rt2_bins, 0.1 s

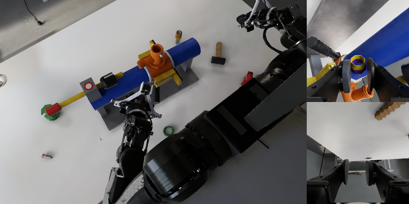R 313 -470 156, 76 -11 -64, 15 99 1, 35. L 264 87 173, 68 -36 -64, 68 63 37, 23. Camera -6 206 852, 30 -21 -93, -58 -82 0

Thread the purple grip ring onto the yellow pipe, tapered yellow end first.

0 128 128 128 128 128 128 149 138 122 142 139 120 109 222
